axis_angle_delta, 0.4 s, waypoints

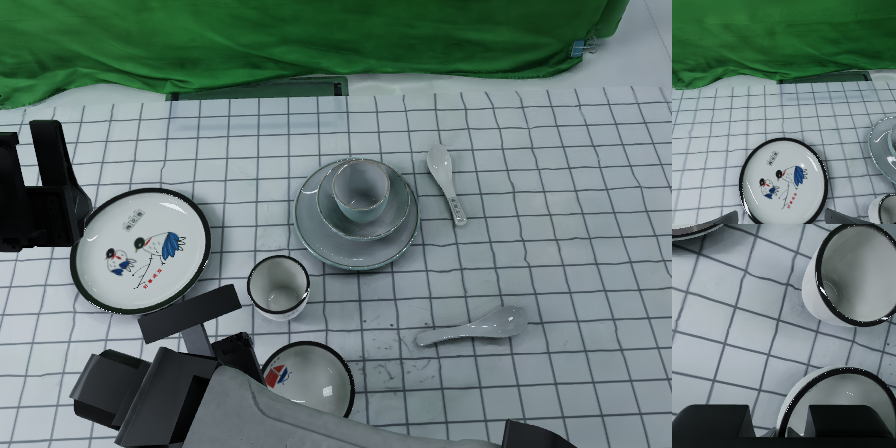R 177 99 48, 39 -10 -92, 28 -93 22, 8. L 336 287 242, 75 -3 -66, -3 -100 1, 74. Camera 93 19 676, 45 -1 -89, -2 -100 0

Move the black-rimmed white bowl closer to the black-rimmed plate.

right position: 0.0 0.0 -0.4; rotation: -0.19 0.84 -0.51 0.7; gripper: 0.0
left position: 0.0 0.0 0.0; rotation: 0.00 1.00 -0.05 0.1
